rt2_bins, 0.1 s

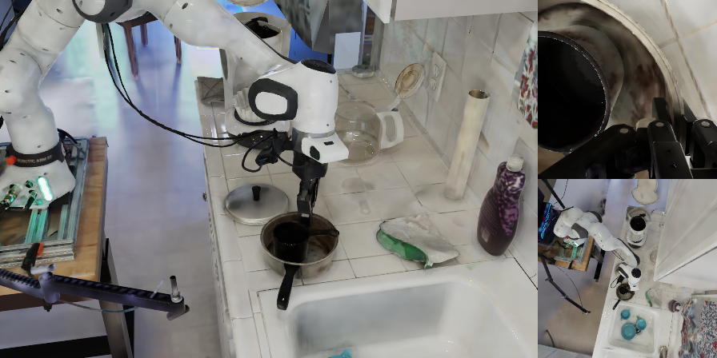R 608 -370 46, -8 -17 -98, 42 89 -19, 6. Camera 351 -1324 870, 14 80 -59, 98 -18 0

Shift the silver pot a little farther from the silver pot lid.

0 128 128 128 128 128 128 162
